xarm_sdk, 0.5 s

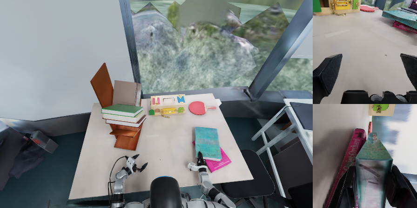R 323 -264 51, 99 -7 -14, 14 0 99, 30. L 295 129 81, 66 -73 -19, -71 -69 16, 83. Camera -43 20 1044, 65 0 -76, -4 -100 -3
right.set_servo_cartesian([322.7, -264.5, 51.4, 98.3, 0.6, 86.1])
right.set_gripper_position(312)
left.set_servo_cartesian([295.3, 128.6, 81.3, 139.8, -75.3, -6.6])
left.set_gripper_position(850)

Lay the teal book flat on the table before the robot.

right.set_servo_cartesian([321.1, -259.9, 90.0, 91.9, -0.1, 86.8])
right.set_gripper_position(0)
left.set_servo_cartesian([295.3, 128.6, 81.5, 139.7, -75.3, -6.5])
